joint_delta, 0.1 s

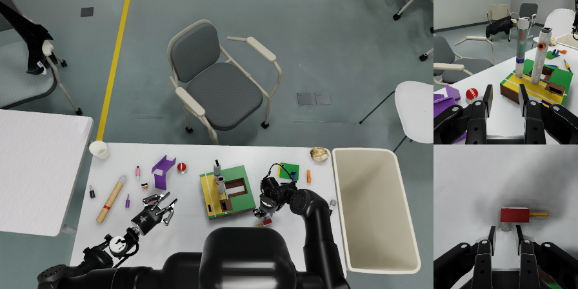R joints 74 2 -45 47 -33 44 -12, 298 -175 29, -19 -9 -98, -41 91 0, 30. L joints 3 54 -39 -99 -44 -30 3, 308 227 201, 76 -60 -26, -62 -78 0, 38. Camera 28 29 1372, 41 3 -91, 6 -100 0

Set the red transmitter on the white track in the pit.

R486507499484493500507499 L500500500500500500500501
